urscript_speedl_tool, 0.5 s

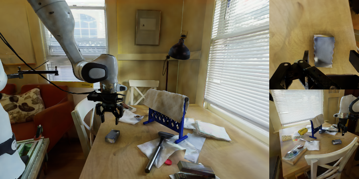R -128 318 637, -1 100 1, -97 -1 25, 76. Camera 430, 0 21 98, 100 -1 0

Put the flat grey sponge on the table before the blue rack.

halt
